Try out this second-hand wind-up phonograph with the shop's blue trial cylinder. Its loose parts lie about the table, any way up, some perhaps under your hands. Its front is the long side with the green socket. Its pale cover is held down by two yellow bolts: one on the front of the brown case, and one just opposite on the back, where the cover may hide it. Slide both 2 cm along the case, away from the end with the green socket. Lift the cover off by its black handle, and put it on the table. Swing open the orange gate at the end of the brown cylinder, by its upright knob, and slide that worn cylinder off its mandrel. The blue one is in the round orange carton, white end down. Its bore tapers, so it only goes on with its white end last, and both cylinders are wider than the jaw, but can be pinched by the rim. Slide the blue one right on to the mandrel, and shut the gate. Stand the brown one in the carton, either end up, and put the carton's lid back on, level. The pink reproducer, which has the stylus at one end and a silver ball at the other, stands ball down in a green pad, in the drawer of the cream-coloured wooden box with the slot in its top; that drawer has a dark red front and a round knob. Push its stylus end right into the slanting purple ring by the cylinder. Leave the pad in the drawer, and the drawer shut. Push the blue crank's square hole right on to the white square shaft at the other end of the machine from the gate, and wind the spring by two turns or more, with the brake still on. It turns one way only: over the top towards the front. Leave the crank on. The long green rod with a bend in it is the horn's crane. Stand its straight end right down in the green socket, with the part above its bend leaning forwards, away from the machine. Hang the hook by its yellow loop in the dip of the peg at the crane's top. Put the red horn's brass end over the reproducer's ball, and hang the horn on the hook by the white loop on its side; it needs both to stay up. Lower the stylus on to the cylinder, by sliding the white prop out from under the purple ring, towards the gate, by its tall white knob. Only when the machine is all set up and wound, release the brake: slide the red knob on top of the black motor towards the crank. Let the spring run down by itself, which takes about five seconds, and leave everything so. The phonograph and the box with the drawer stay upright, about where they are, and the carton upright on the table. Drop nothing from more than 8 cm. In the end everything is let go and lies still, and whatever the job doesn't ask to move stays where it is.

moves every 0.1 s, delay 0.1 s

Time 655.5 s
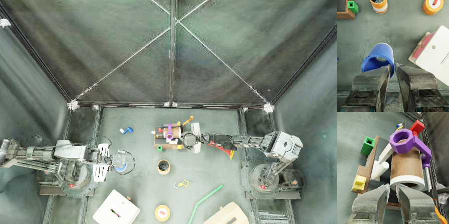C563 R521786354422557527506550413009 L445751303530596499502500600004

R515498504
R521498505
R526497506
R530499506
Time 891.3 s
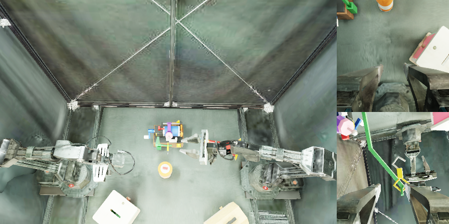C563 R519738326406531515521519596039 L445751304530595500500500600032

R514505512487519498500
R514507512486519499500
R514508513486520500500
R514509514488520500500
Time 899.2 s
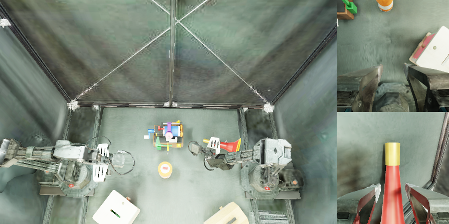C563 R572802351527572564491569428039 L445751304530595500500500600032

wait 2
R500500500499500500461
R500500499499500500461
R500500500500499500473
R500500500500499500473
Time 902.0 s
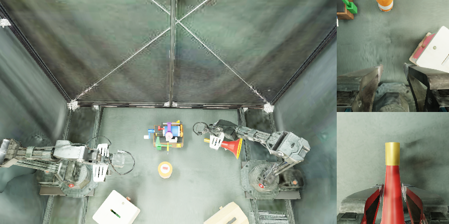C563 R572797348509599495464498407028 L445751304530595500500500600032

R492500500480508510490
R491501501480508510490
R492501501480507510490
R492502502480507510490
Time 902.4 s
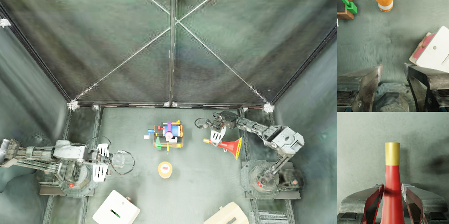C563 R571798348497595470458472414028 L445751304530595500500500600032

R492502501480507510490
R491502501480507510490
R492500501479506510490
R492500502481505509490
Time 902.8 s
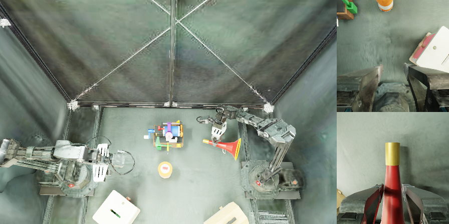C563 R571800347485584448455447428028 L445751304530595500500500600032

R493501502484505508490
R494503502491503506490
R494504502496502504490
R494501503499501503490
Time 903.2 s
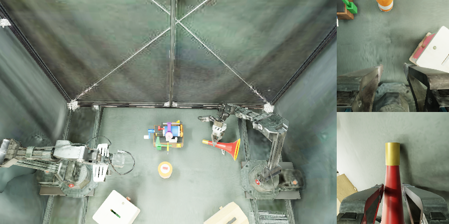C563 R570802347477573435455433441028 L445751304530595500500500600032

R495500503
R496499503
R496499503
R496499503
R496499503
R496499503
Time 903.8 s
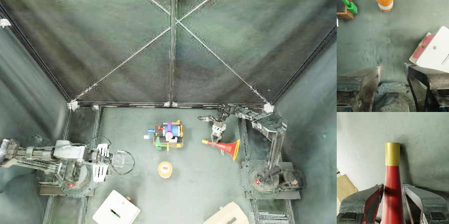C563 R569802347476572435456432442028 L445751304530595500500500600032

R497499502
R498499501
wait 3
R500500500500500501514
R500499500500499500514
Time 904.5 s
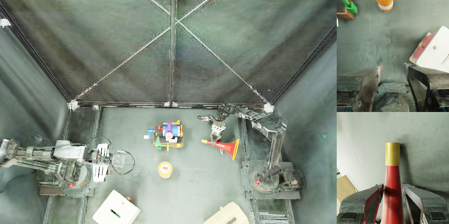C563 R569802348475572435456432442029 L445751304530595500500500600032

R500500500500500500511
hold
hold
hold
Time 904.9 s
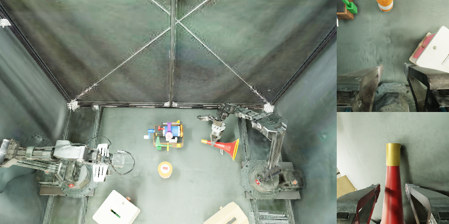C563 R568802348475572435457432441040 L445751304530595500500500600032

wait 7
R504491507
R507482516
R505482515507498496500
R501486512514497492500
R496489505519495490500
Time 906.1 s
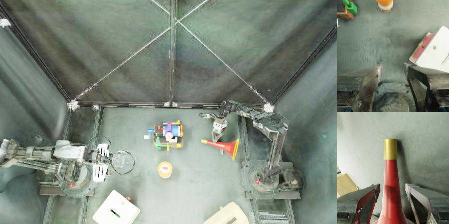C563 R571799351478574436454435440040 L445751304530595500500500600032

R494491500520494489500
R495492498521493489500
R495493498521493490500
R496494498521493490500
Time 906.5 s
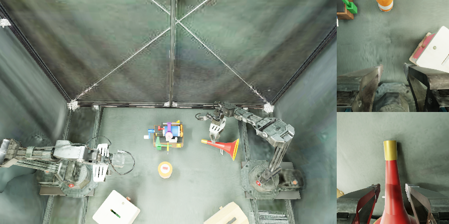C563 R570797351493589454450457425040 L445751304530595500500500600032

R497495498521494491500
R497496498521493491500
R497496499521493492500
R497497499521492492500
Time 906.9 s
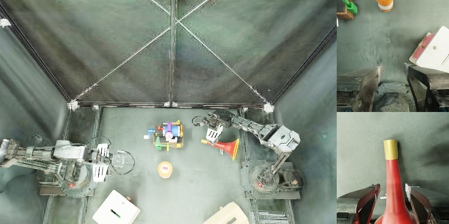C563 R569796349508597476451483414040 L445751304530595500500500600032

R498498499521492492500
R498498499522492493500
R497498500522491494500
R497498500521490494500
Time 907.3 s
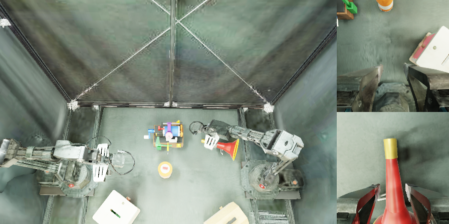C563 R569796348519598502458510410040 L445751304530595500500500600032

R497498500521490494500
R496498500521489494500
R495498499521489495500
R495498498521488495500
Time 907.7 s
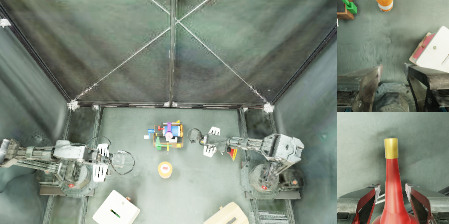C563 R569796347526593527469535412040 L445751304530595500500500600032

R495499498521488494500
R496500498521489493500
R496502497521489493500
R497501498514492495500
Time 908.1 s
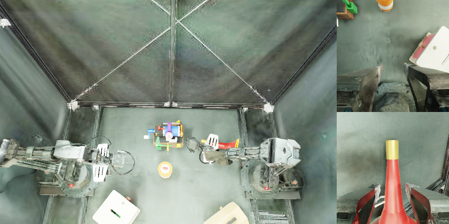C563 R568796346527581552482558420040 L445751304530595500500500600032

R498500500507495497500
R499500502503498499500
R500501502
R500501502
